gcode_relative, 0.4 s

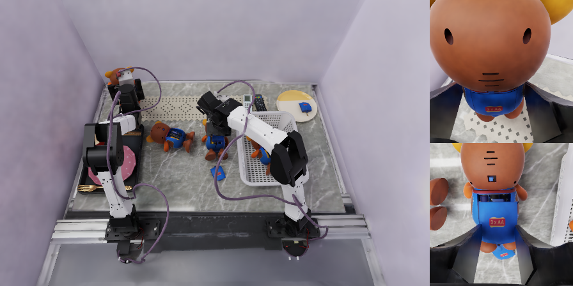R 359 -22 123, 46 1 -89, -2 -100 -2, 45. L 575 391 150, 89 42 -15, 41 -91 -10, 80. Camera -171 12 948, 51 -2 -86, -2 -100 2

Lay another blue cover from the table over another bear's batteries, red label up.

T1 G91 G1 X0.6 Y-0.4 Z-0.4 A0.2 B0.0 C-0.1 S39.7
T2 G91 G1 X0.3 Y0.2 Z-13.0 A0.4 B-0.1 C0.0 S40.3
